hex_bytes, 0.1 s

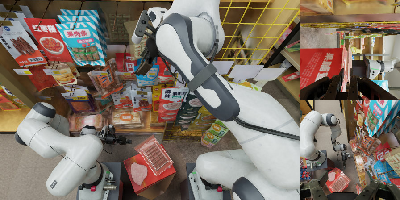R -35 529 470, -49 87 10, 21 0 98, 88. L -127 1267 405, 99 0 -15, 0 -100 0, 18. Camera 1682, 1 86 51, 100 -1 0

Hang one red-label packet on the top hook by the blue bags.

8008008008008008000007E480184A8047E1801CCD
